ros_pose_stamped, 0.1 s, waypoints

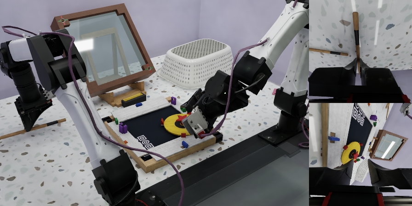R 149 -10 102, 69 41 -59, 52 30 80, 50. L 445 377 44, -2 -14 -99, -100 10 1, 9. Camera -515 570 654, 71 -49 -51, -57 -82 0
right_pose: {position: {x: 0.1488, y: -0.0104, z: 0.1016}, orientation: {x: 0.446, y: 0.773, z: 0.392, w: 0.223}}
right_gripper: {position: 0.0496}
left_pose: {position: {x: 0.4448, y: 0.3768, z: 0.0441}, orientation: {x: 0.671, y: -0.738, z: 0.043, w: 0.055}}
left_gripper: {position: 0.0090}

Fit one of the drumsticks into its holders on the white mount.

right_pose: {position: {x: 0.1487, y: -0.0095, z: 0.1020}, orientation: {x: 0.444, y: 0.773, z: 0.393, w: 0.225}}
right_gripper: {position: 0.0503}
left_pose: {position: {x: 0.4444, y: 0.3767, z: 0.0593}, orientation: {x: 0.674, y: -0.736, z: 0.047, w: 0.049}}
left_gripper: {position: 0.0000}
